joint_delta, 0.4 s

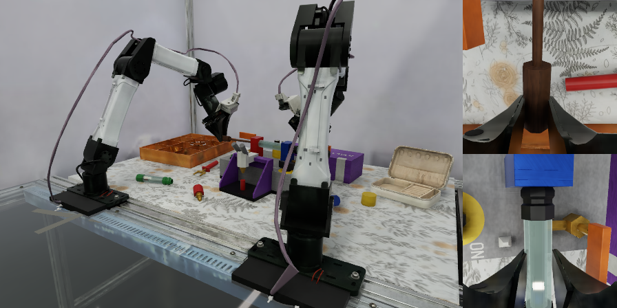R joints 11 99 75 -40 -30 -69, 384 -167 125, 28 57 -77, 96 -13 26, 21. L joints -10 117 101 -58 30 88, 438 174 117, 15 -51 -85, -96 14 -25, 20. Camera -482 -471 350, 81 53 -26, 55 -84 -1

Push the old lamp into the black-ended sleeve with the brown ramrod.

R464488485484480467479 L556483501457470558480
